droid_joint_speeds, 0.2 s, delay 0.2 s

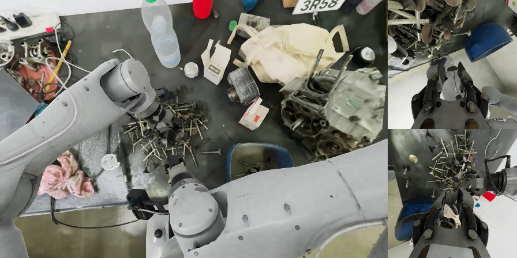R joints 37 -72 -17 -131 -12 11 66, 299 28 221, 45 24 -86, 83 24 50, 24. L joints -5 -71 14 -66 -53 32 -76, 374 15 128, -49 -42 -76, 10 -90 43, 24. Camera 289 -30 755, 17 -1 -99, -10 -99 -1

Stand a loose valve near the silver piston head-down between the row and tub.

[0.00, 0.00, 0.00, 0.00, 0.00, 0.00, 0.00, 0.80, -0.13, 0.01, 0.28, -0.03, -0.39, 0.04, 0.08, 1.00]
